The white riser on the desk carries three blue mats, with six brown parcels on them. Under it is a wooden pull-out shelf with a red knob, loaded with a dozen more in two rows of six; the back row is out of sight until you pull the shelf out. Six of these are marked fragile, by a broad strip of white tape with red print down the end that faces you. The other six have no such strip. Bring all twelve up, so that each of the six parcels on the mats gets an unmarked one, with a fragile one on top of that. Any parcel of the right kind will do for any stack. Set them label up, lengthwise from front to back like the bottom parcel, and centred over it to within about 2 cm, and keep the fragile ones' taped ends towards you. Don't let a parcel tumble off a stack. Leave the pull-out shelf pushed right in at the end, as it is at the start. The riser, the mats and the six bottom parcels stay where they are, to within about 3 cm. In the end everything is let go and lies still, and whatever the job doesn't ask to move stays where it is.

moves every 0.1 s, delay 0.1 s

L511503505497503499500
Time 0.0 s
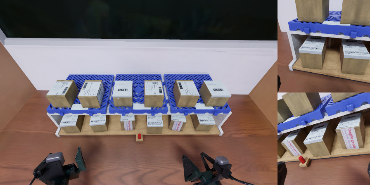C544 R559634298470509595590536525096 L434629300477508597597501523096

L522505510494505498500
L541510520488509498500
L551508526485510497500
L558505530484511497500
L560502534487510496500
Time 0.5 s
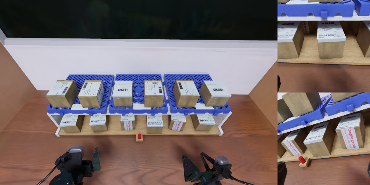C544 R559634298470509595590536525096 L451638307495527596600504504096

L564503536489511496488
L567506537489513496488
L569508538490515497484
L574508539491517497490
L577510541491519497486
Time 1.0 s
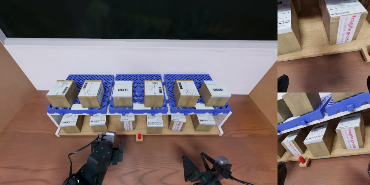C544 R559634298470509595590536525096 L477648320511550586599505484076

L577512542491519498490
L568515540493518498487
L559519536494516499492
L539527524496512500500
L526530514499509499500
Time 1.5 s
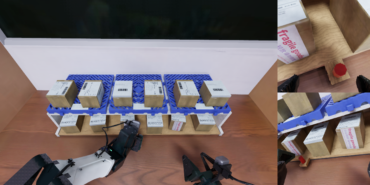C544 R559634298470509595590536525096 L501659334527562574594501465057

L516529507501506499500
L511527504501504500500
L507519501500503501500
L505511499500503501500
L505504499
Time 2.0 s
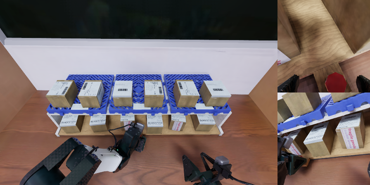C544 R559634298470509595590536525096 L505669337530562573592500462057

L505503499
L504504498
L504504498
L503504498
L502503499
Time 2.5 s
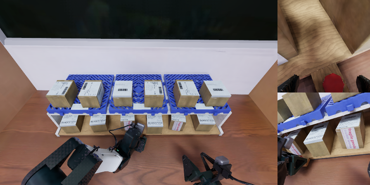C544 R559634298470509595590536525096 L506670337531561573592500461057

L501502500
L501500500
hold
hold
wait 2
L501499501500500500460
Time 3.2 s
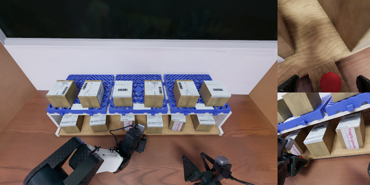C544 R559634298470509595590536525096 L506670337531562572591501459057

L502499502500500500460
L503499502500500500473
L503499503500500500488
L503499503500500500489
L503498503500500500489
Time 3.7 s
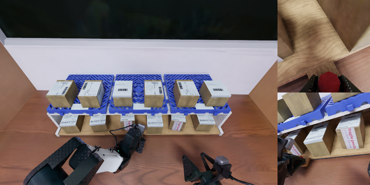C544 R559634298470509595590536525096 L507670337532562572591500459019

L503499496
L503499489
L503499474
L503499459
L503499443
L503499434
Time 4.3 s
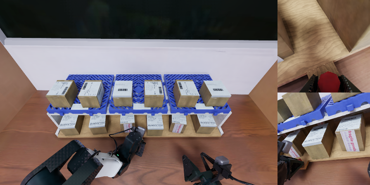C544 R559634298470509595590536525096 L507670331532561572591500459019

L503498432
L502498434
L502497436
L501497438
L501496446
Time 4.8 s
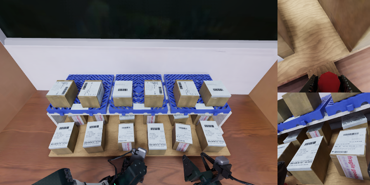C544 R559634298470509595590536525096 L507671305531562572592501460019

L501496453
L501496466
L501495474
L500495485
L501496492
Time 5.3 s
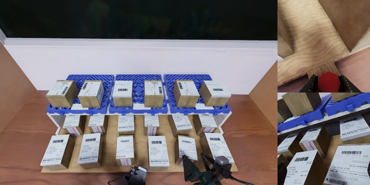C544 R559634298470509595590536525096 L507671288531562572592501460019

L501496496
L501496497
L501496497
L501496497
L501496497
L501496498
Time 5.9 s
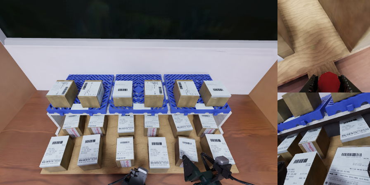C544 R559634298470509595590536525096 L507671288531562572592501460019

L501496499
L501496500
L501496501
L501496501
L501496502
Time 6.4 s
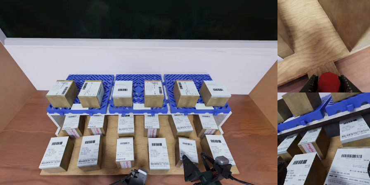C544 R559634298470509595590536525096 L507671287531562572592500460019

L500496502
L500497502
L501497503
L500497503
R505500499498501498500 L500497503502499500538
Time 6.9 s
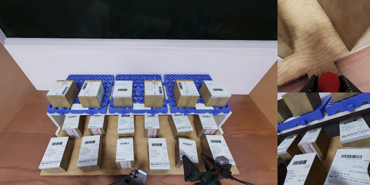C544 R559634298470509595590536525096 L507671287532563571591500459019

R511501498497502496500 L500496502502499500538
R521498495495503492500 L499500503500498499522
R527491492494502488500 L496505503498496499500
R530484489494501484500 L494497499498495498500
R529481488495498481500 L493487495497494498500
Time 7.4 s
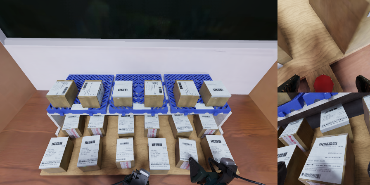C544 R569640296481526595593536509096 L508668286534561572589505455056

R529482487495496480500 L485472490498492496500
R529483487496495479500 L482460489499489493500
R531483488496495477500 L467457492501483490507
R533483488496495476500 L453460495502477488507
R533484489496495476500 L441466498503472488515
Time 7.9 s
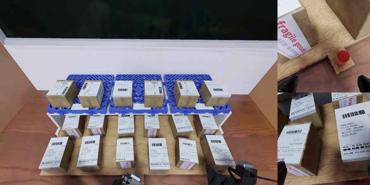C544 R585642288493548588597522495096 L493656280524564573591511461062

R533486491496495477500 L436469499503470487512
R526487496497495480500 L435469500504469487516
R521489499498496484500 L436467501505469485511
R515495507499497488500 L443469504506471485516
R513502514500499491500 L448474505506473486512
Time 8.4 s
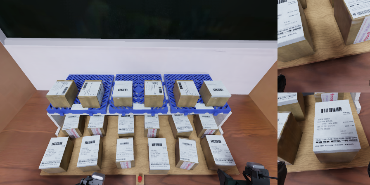C544 R594642285499554584600507497096 L465647277504561579598511487088

R508506516500500495500 L461484512505479489506
R501514513498502501500 L474493516504485492500
R500511507497503503500 L484505519500493499500
R501506503498503503500 L490520517495500507500
R503502501499503502500 L497522509492505508500
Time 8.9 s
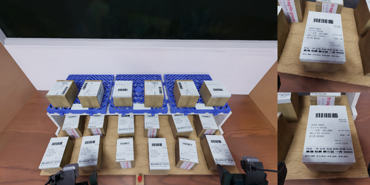C544 R596644291501554584600498500096 L452640285492552585599492514096

R502501500 L502519501491507507500
L504513499493504503500
L502510499495501500500
L500509499496498498500
L499509499496497498500
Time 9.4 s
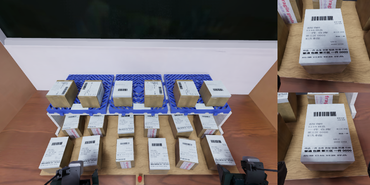C544 R596644291502554584600500498096 L452643286493555583600501507096

L499507500497497498500
L499506500498497498500
L500503500499498498500
hold
hold
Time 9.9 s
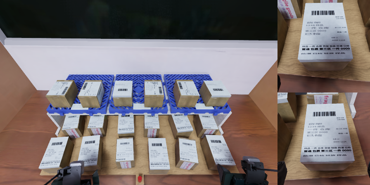C544 R597644291502555584600500497096 L452645286492557581600501509096

hold
hold
R500505509497500500500 L498504508
R501512517494500500500 L497509515
R501521522492501502500 L496517520498501503500
